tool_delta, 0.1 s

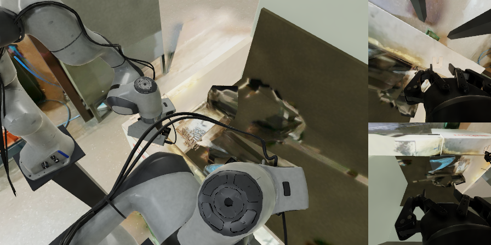R 172 572 187, 36 87 35, -69 0 72, 88. L -127 935 501, -1 100 0, -95 -1 31, 55. Camera 972, 0 85 52, 100 1 0

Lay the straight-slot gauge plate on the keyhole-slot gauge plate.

L499493498501499500499
